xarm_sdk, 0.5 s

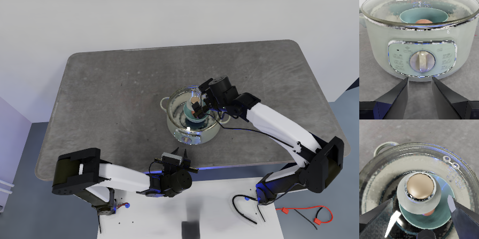R 326 -80 212, 57 40 -72, 58 -81 1, 64. L 174 9 105, 88 -31 -35, -33 -94 -1, 26. Camera -163 18 908, 52 -1 -86, -6 -100 -2
right.set_servo_cartesian([326.1, -80.1, 212.1, 179.0, -43.9, 36.3])
right.set_gripper_position(617)
left.set_servo_cartesian([173.8, 9.0, 104.9, -178.5, -69.3, -20.8])
left.set_gripper_position(254)

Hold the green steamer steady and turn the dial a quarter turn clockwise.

right.set_servo_cartesian([320.7, -83.9, 218.4, 179.1, -43.9, 36.1])
right.set_gripper_position(621)
left.set_servo_cartesian([173.8, 8.9, 104.9, -178.7, -69.3, -20.5])
left.set_gripper_position(255)
